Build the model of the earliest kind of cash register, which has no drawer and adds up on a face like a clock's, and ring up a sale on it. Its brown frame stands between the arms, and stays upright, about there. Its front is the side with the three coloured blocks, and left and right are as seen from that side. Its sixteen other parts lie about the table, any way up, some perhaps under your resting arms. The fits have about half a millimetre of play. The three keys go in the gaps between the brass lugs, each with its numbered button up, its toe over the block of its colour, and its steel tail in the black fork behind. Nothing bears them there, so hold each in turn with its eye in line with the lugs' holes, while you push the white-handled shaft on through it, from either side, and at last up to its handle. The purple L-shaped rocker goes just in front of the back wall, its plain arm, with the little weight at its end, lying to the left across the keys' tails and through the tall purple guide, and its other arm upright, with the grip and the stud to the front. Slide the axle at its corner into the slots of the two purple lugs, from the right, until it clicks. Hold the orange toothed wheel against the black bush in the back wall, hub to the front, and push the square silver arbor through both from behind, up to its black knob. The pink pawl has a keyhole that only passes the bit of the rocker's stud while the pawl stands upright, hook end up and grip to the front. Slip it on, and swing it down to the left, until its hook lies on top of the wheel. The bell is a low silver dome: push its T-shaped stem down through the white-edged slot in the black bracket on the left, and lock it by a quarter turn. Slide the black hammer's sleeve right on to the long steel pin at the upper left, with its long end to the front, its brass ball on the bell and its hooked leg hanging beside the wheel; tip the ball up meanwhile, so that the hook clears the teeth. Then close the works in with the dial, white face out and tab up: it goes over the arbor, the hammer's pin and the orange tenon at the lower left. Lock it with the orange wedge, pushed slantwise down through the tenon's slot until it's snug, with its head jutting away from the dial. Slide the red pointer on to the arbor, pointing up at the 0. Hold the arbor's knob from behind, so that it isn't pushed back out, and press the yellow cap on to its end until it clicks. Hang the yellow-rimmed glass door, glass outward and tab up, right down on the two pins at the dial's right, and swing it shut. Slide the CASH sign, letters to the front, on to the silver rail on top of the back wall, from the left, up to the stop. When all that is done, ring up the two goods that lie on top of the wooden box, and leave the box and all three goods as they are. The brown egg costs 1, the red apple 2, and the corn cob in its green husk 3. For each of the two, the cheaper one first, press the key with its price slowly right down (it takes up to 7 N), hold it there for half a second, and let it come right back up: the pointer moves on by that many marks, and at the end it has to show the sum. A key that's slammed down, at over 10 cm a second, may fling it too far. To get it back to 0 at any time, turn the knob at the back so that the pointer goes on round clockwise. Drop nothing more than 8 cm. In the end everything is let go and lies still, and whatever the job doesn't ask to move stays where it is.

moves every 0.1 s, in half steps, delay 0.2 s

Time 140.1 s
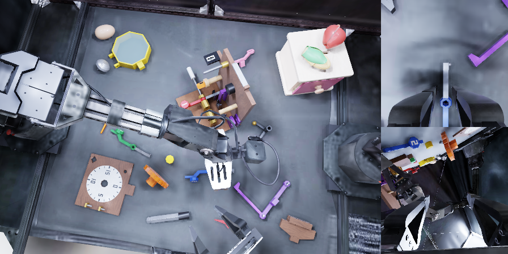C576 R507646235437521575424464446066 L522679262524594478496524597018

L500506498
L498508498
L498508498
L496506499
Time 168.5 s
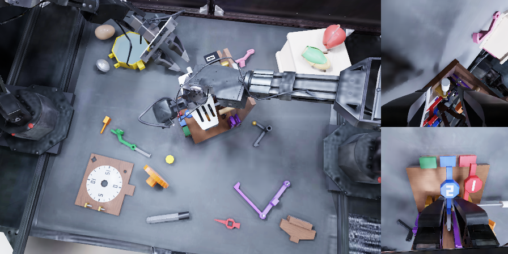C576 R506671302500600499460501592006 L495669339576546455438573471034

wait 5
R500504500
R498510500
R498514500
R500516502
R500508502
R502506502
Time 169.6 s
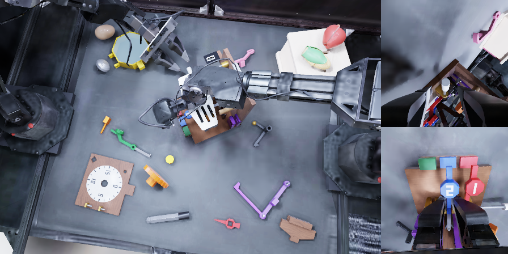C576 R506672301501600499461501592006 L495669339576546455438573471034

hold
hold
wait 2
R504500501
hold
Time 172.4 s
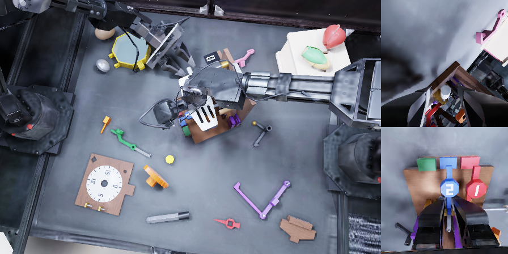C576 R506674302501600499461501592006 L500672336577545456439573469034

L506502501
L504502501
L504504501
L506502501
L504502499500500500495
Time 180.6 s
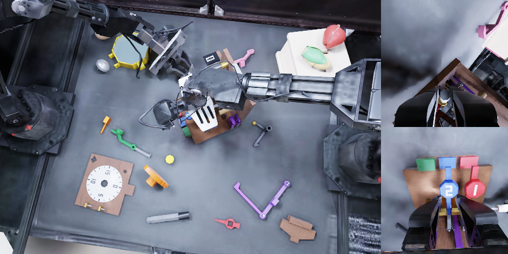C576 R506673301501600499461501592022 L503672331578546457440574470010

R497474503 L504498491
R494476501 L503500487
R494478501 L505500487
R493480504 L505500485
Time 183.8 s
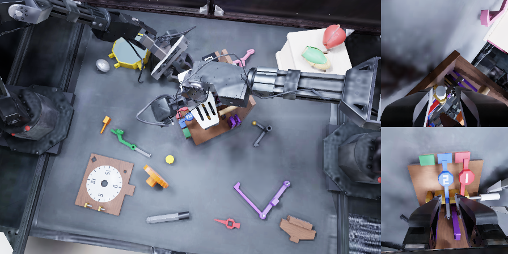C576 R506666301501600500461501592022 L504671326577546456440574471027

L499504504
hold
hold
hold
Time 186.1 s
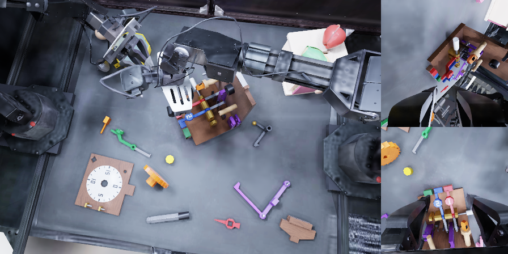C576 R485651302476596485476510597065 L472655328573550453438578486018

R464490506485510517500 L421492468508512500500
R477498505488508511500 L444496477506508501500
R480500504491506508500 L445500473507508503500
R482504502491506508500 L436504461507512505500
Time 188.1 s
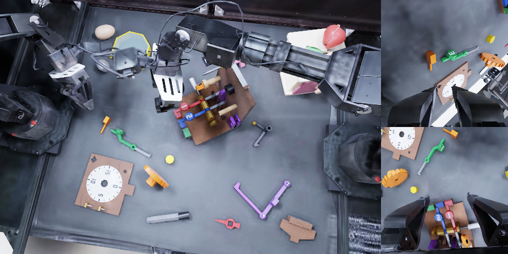C576 R477647303462589476482519597067 L431660301535572441429562533018

L494512491508518509500
L497510495508518509500
L497512495510520510500
L496514491512522510500
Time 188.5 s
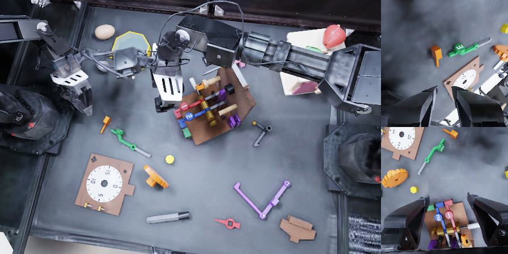C576 R477647303462589476482519597067 L429662298524577441430556544018

L498512492510518508500
L500508498505510505500
L500506500
L503504503
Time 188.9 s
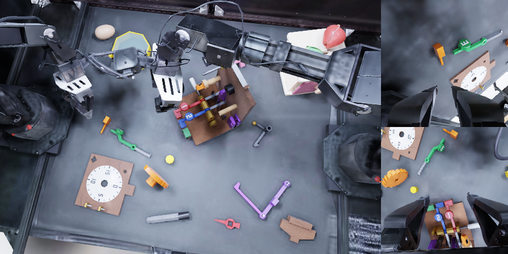C576 R477647303462589476482519597067 L429664297514582444433550555018

L502504502
L502504502
L500504500
hold
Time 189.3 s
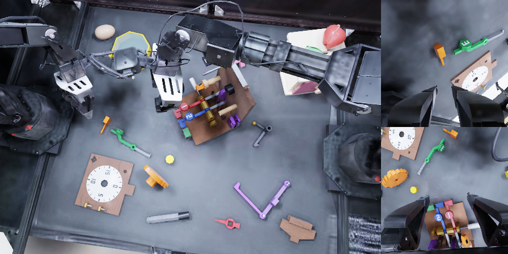C576 R477647303462589476482519597067 L429664297514582444433549556018

hold
L499506496509512504500
L498510490518526508500
L501512487524536507500
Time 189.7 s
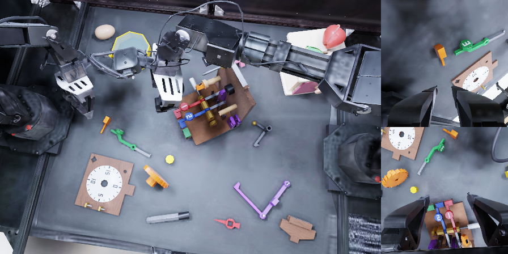C576 R477647303462589476482519597067 L429664297512582445433548557018

L506512489526536505500
L510512492527536502500
L514510491527536500500
L518508488526536496500
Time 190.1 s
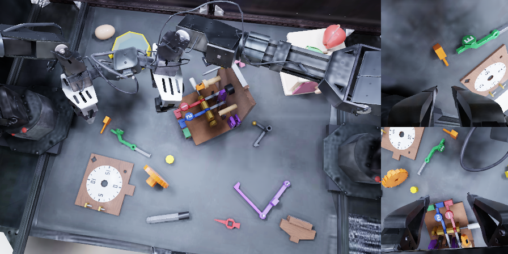C576 R477647303462589476482519597067 L429666295499590456444536575018

L521504485527536494500
L527502482527536490500
L530500477524536489500
L535496472523536485500
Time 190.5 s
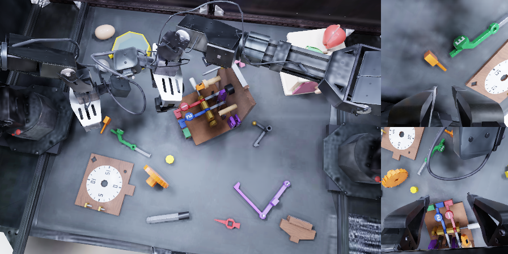C576 R477647303462589476482519597067 L432668292492595471463524590018

L534494468523536483500
L534492460520536481500
L537490455518536480500
L539488453516538478500
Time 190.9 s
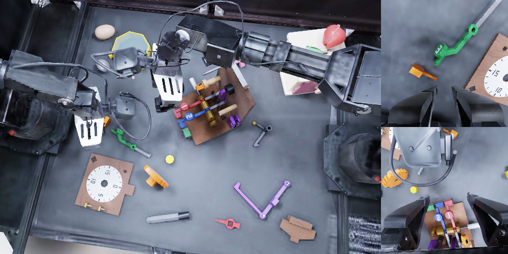C576 R477647303462589476482519597067 L437668286495599487485513598018

L541488452516538480500
L544492458517536484500
L549494463517536486500
L554500476519536492500
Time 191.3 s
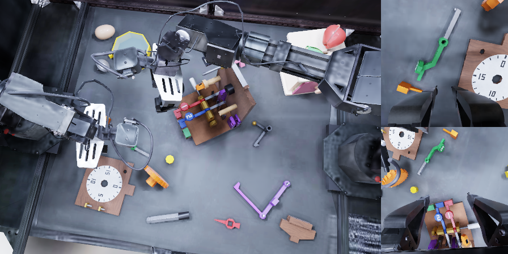C576 R477647303462589476482519597067 L443666278504600497509503600018

L558504485520534496500
L542504495514524499500
L537502500512520499500
L535502503512518499500
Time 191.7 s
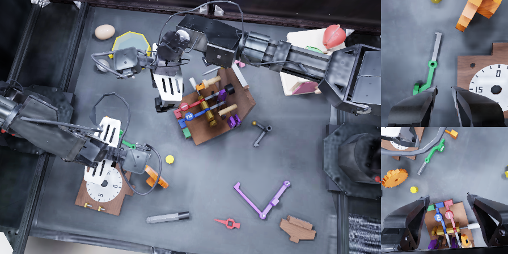C576 R477647303462589476482519597067 L451668273507600506529492595018

L533502503512516499500
L529500502510514500500
L523498503510512500500
L521498502508512498500
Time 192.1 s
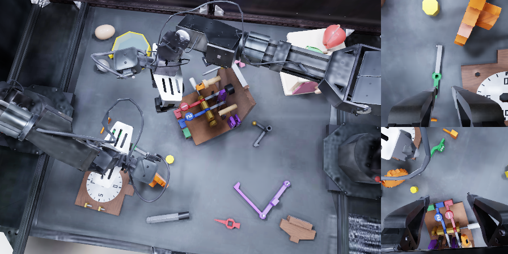C576 R477647303462589476482519597067 L456669273506599513539486591018

L521498502506510499500
L519496502506510499500
L519498502506510499500
L516496501506508499500
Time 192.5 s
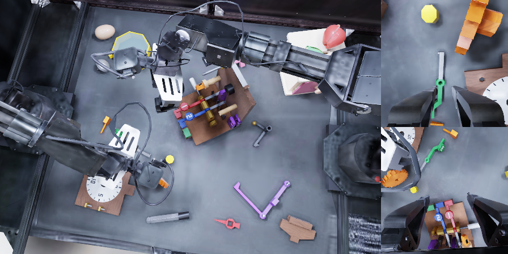C576 R477647303462589476482519597067 L459670274506598517544483588018

L511494502
L508492500
L506492501
L506492501
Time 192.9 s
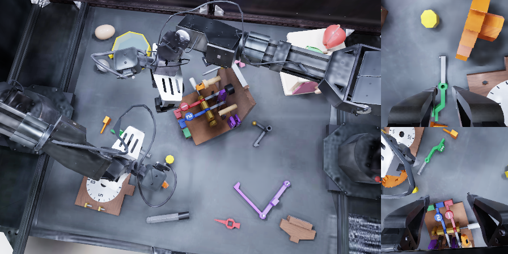C576 R477647303462589476482519597067 L460671274505598519547481586018

L504494501
L502494502
L504494499
L504494499
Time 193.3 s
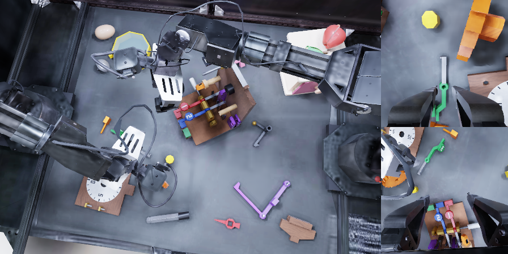C576 R477647303462589476482519597067 L461670274505598520548480586018

L502494498
L502496500
hold
hold
hold
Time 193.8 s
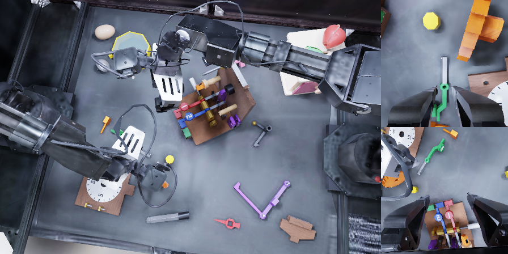C576 R477647303462589476482519597067 L461670274506598519548480586018

hold
L500510502498500500506
L499520504498500500506
L498532509
L495542515
L492546518501496506500
L490542519503496505500
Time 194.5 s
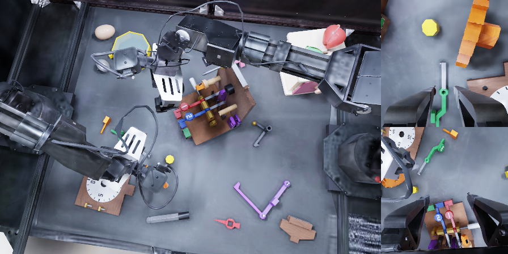C576 R477647303462589476482519597067 L463671273509598517548481585023

L489538517503498505500
L487534515503498505500
L489532517503498505500
L489532517503496505500
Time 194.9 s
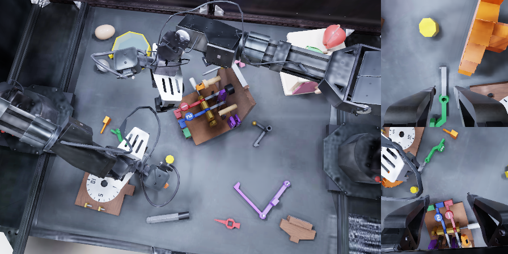C576 R477647303462589476482519597067 L463676274509598517549481585023

L487532517503496505500
L487526515501496506500
L486522513501496506500
L486518511503496505500
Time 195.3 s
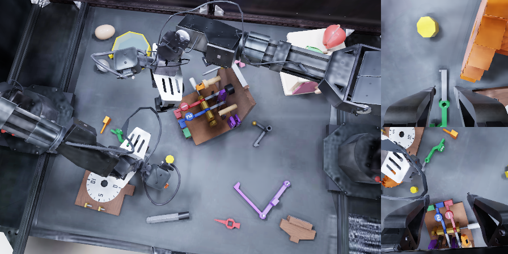C576 R477647303462589476482519597067 L464678275509598517549480585023

L485516514503498505500
L484516512503498505500
L486516511503498505500
L490512508
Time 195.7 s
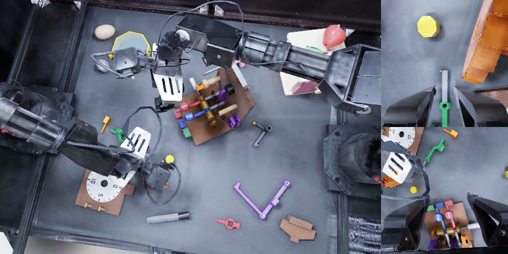C576 R477647303462589476482519597067 L463679275509598517548480585023

L491508506
L495504505
L497504505
L497504505
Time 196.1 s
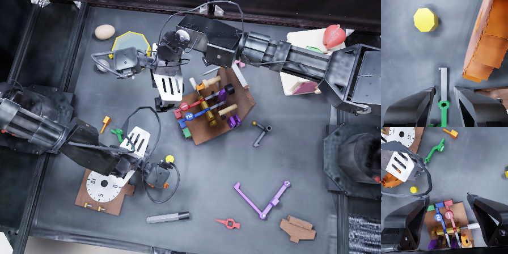C576 R477647303462589476482519597067 L462680276508598518548480585023

L497504505
L497504505
L497504505
L497504505
L497504505
L497504505
L497504505
L497502505
L497504505
L497504505
L496504509
L494504510
L494504510
L496504509
L494504510
L494504510
L495502507
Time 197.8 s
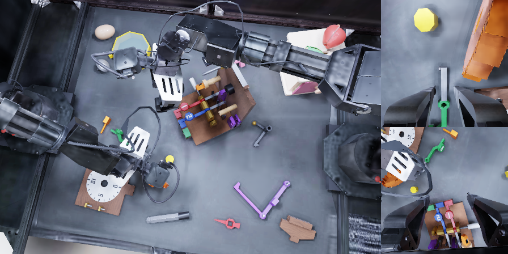C576 R477647303462589476482519597067 L462680276508598518548481585023

L496502509
L496502509501498504476
L495502507500498502476
L498502502500500500488
L500500498500502500493
L502500498500500500493
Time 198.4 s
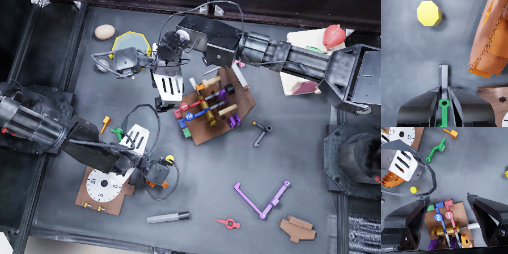C576 R477647303462589476482519597067 L462681277507598518547481586007

L501500496500500500493
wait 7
R497502488485504497460 L500488498
R495502478472508494460 L500476498
R493500475462512494472 L506458499502500498493
R493502477459514492491 L514440497505500495493
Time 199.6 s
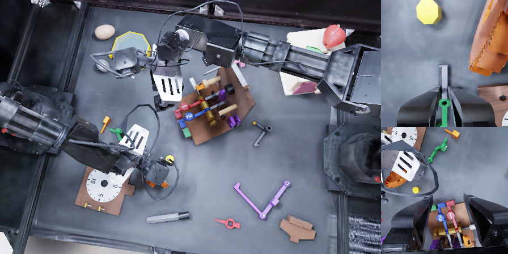C576 R477647301462588472483523596044 L461681278505598519547481586007

R493502477459514492500 L523436495514500487493
R490502473458512493500 L528442496523500485493
R492500471458512493500 L530440487523494483493
R492498473458512493500 L530436479519490484493
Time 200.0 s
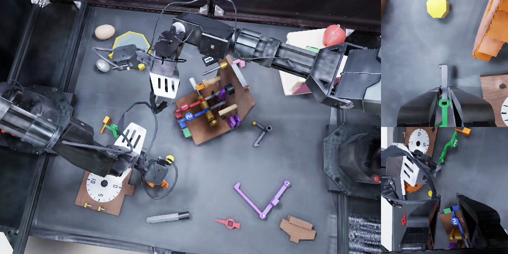C576 R476647297463581455493546588026 L460675279505596527546474585007

R490496473462512494500 L525430464510484488493
R491498475462510494500 L518426453502478491493
R492498483473508498500 L515438458499482494493
R496498493485504499500 L518438459499482496493
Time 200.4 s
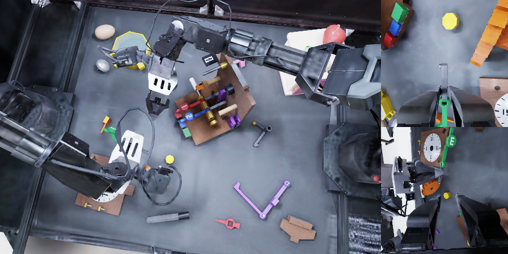C576 R474647292463570439503566575026 L463665275508592538538462585007

R499498496494502499500 L524432460501478496493
L529442473508484498493
R502504500 L537456492514492499493
R502504502 L547482520523504501493
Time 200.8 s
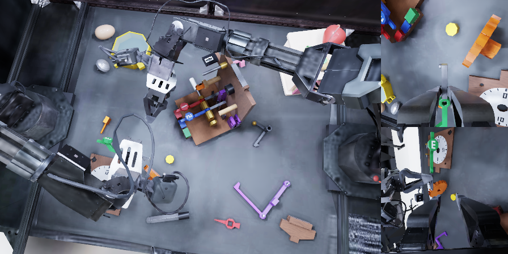C576 R474647290461565435506572569026 L465656269503591540527461588007

R502506502 L554496540527512502493
L542498532520510500493
L540496534516508499493
L540496532516508499493
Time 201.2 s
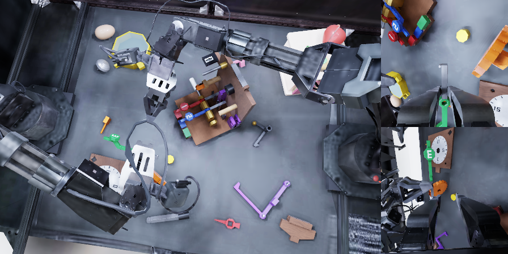C576 R474647290461565434506573568026 L471656272500585553532450581007

L540498532516508499493
L535496529514506497493
L529494522509506496493
L527490519507506496493
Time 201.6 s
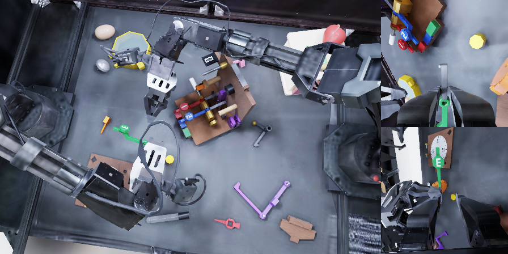C576 R474647290461565434506573568026 L475658278500579561538443573007

L526490517505504497493
L523490513505504495493
L523488513505502495493
L523488511503504495493
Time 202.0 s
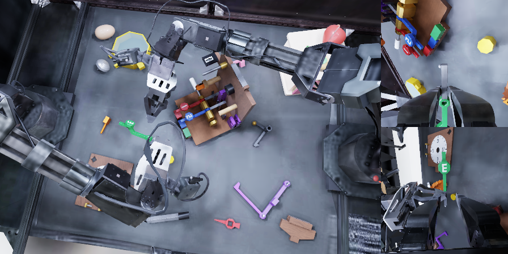C576 R474647290462565434506573568026 L477660281501576566541440568007

L521488512503502495493
L519486510503502495493
L517484504501500494493
L515482503499500494493
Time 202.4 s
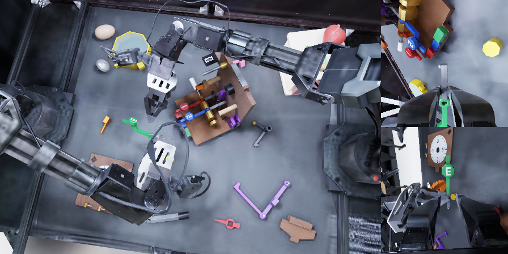C576 R474647290462565434506573568026 L479660283502573568543438566007

L515482503498500492493
L513482503499500494493
L513482503499500494493
L510484500499500494493
L506486501
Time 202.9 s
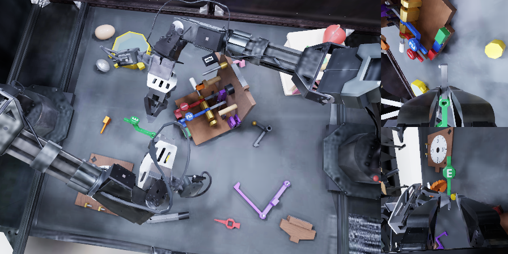C576 R474647290462565434506573568026 L480660283503573568543437565007

L504490501
L504490499
L502492500
L500496500
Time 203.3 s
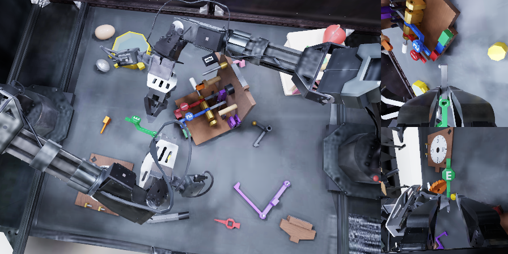C576 R474647290462565434506573568026 L481659283504573568542437565007

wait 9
R496504493
R496508489
R491518479
R488524472
